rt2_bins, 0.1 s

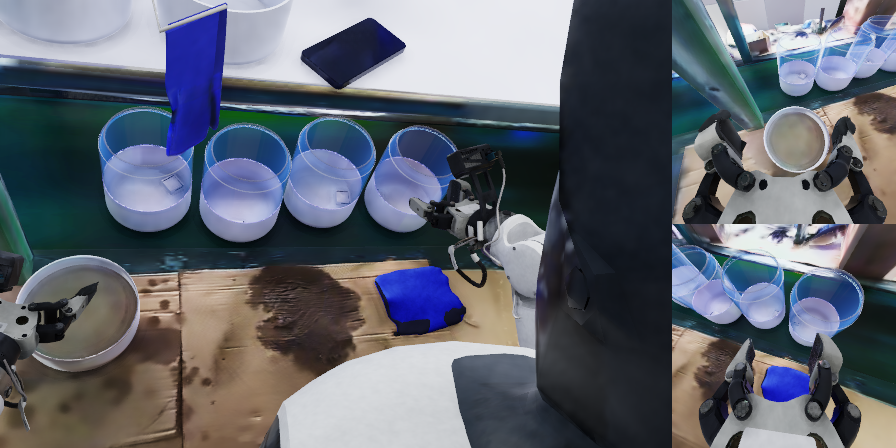R 487 -230 224, 82 28 -50, 31 -95 -2, 78. L 358 353 222, 93 -25 -27, -26 -96 -2, 120. Camera 2 205 879, 52 -31 -80, -17 -95 26

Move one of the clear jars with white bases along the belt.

0 141 130 129 131 121 145 160 128 128 128 128 128 128 0
